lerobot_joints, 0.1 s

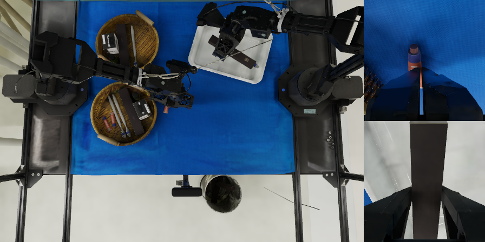R joints -24 4 24 2 63 7, 137 -155 94, 0 0 -100, 84 -54 0, 26. L joints -6 27 7 -4 63 -82, -53 54 17, -4 11 -99, -21 -97 -10, 0. Camera -235 11 958, 12 -1 -99, 0 -100 1
{"right_j1.pos": -24.2, "right_j2.pos": 3.5, "right_j3.pos": 24.3, "right_j4.pos": 1.6, "right_j5.pos": 62.5, "right_j6.pos": 7.3, "right_grip.pos": 37, "left_j1.pos": -5.5, "left_j2.pos": 26.6, "left_j3.pos": 7.0, "left_j4.pos": -3.5, "left_j5.pos": 62.7, "left_j6.pos": -81.8, "left_grip.pos": 0}

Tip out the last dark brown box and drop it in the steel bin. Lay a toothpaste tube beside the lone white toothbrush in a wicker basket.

{"right_j1.pos": -24.2, "right_j2.pos": 3.5, "right_j3.pos": 24.3, "right_j4.pos": 1.6, "right_j5.pos": 62.5, "right_j6.pos": 7.3, "right_grip.pos": 0, "left_j1.pos": -5.6, "left_j2.pos": 24.0, "left_j3.pos": 7.7, "left_j4.pos": -2.8, "left_j5.pos": 64.8, "left_j6.pos": -82.4, "left_grip.pos": 0}
